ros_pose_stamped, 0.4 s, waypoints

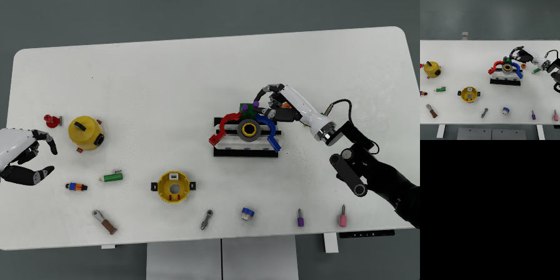R 501 -80 144, 3 100 -1, 100 -3 1, 13, tips -41 131 185, -46 166 205, -49 122 151, -69 128 142, -89 134 133. L 349 346 220, -1 -65 -76, 99 -12 9, 23, tips 37 99 198, 41 158 210, 44 111 155, 65 115 148, 87 119 142. Camera 158 27 959, 30 0 -95, 0 -100 0
right_pose: {position: {x: 0.5007, y: -0.0803, z: 0.1439}, orientation: {x: -0.506, y: -0.498, z: -0.507, w: 0.488}}
right_gripper: {position: 0.0130}
right_thumb: {thumb_x: -0.0412, thumb_y: 0.1308, thumb_z: 0.1855}
right_index: {index_x: -0.0457, index_y: 0.1665, index_z: 0.2045}
right_middle: {middle_x: -0.0492, middle_y: 0.1218, middle_z: 0.1515}
right_ring: {ring_x: -0.0689, ring_y: 0.1280, ring_z: 0.1417}
right_little: {little_x: -0.0887, little_y: 0.1344, little_z: 0.1328}
left_pose: {position: {x: 0.3489, y: 0.3458, z: 0.2196}, orientation: {x: 0.711, y: 0.611, z: -0.230, w: 0.260}}
left_gripper: {position: 0.0234}
left_thumb: {thumb_x: 0.0374, thumb_y: 0.0988, thumb_z: 0.1977}
left_index: {index_x: 0.0407, index_y: 0.1581, index_z: 0.2103}
left_middle: {middle_x: 0.0438, middle_y: 0.1114, middle_z: 0.1549}
left_ring: {ring_x: 0.0655, ring_y: 0.1153, ring_z: 0.1484}
left_little: {little_x: 0.0870, little_y: 0.1186, little_z: 0.1422}

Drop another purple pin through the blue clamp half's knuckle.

right_pose: {position: {x: 0.4999, y: -0.0801, z: 0.1368}, orientation: {x: -0.506, y: -0.499, z: -0.506, w: 0.489}}
right_gripper: {position: 0.0000}
right_thumb: {thumb_x: -0.0412, thumb_y: 0.1307, thumb_z: 0.1855}
right_index: {index_x: -0.0457, index_y: 0.1662, index_z: 0.2045}
right_middle: {middle_x: -0.0492, middle_y: 0.1218, middle_z: 0.1514}
right_ring: {ring_x: -0.0689, ring_y: 0.1280, ring_z: 0.1416}
left_pose: {position: {x: 0.3489, y: 0.3459, z: 0.2196}, orientation: {x: 0.712, y: 0.611, z: -0.230, w: 0.260}}
left_gripper: {position: 0.0250}
left_thumb: {thumb_x: 0.0374, thumb_y: 0.0994, thumb_z: 0.1977}
left_index: {index_x: 0.0407, index_y: 0.1575, index_z: 0.2102}
